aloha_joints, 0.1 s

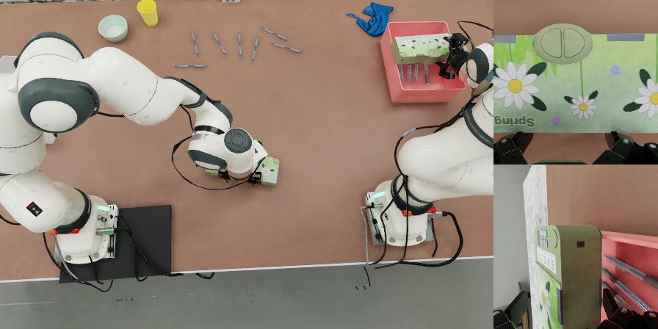R joints -18 15 -16 -140 129 136 -64, 539 -772 131, 86 3 -50, -50 -2 -86, 89. L joints -46 31 -32 -129 35 151 -92, 96 3 19, 1 -1 -100, -22 -98 1, 89. Camera -247 -3 1105, 35 -2 -94, -5 -100 0
[-0.798, 0.537, -0.559, -2.250, 0.605, 2.639, -1.614, 0.99, -0.318, 0.264, -0.285, -2.439, 2.252, 2.365, -1.118, 1.00]

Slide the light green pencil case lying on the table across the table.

[-0.701, 0.560, -0.590, -2.220, 0.612, 2.604, -1.338, 1.00, -0.319, 0.293, -0.282, -2.410, 2.253, 2.356, -1.109, 1.00]
